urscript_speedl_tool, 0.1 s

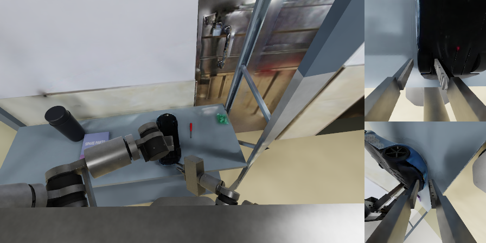R -24 786 271, -61 60 52, 9 70 -71, 16. L -116 761 332, -1 99 16, 99 -1 12, 33. Base. Camera 828, -1 83 55, 100 1 0

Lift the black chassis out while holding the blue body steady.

speedl(in_tool([0.000, 0.000, 0.000, 0.00, 0.00, 0.00]), a=5) # right
rq_move(206) # right
speedl(in_tool([-0.007, -0.006, 0.012, 0.00, 0.00, 0.00]), a=5) # left
rq_move(151) # left
set_base([0.000, 0.000, 0.00])
